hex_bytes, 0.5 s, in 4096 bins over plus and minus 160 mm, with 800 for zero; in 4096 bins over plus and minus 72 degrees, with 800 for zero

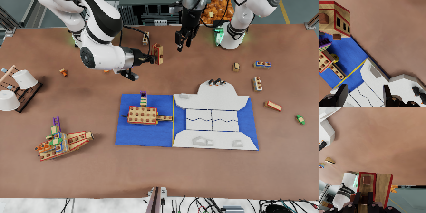R -43 654 492, 59 66 47, -78 30 55, 13. L 104 599 508, -9 96 -27, 71 26 66, 57. Camera 936, -2 94 33, 100 2 0

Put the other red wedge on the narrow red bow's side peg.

7F381B7F686384A5B1FFF139A0C81D7898317475B3
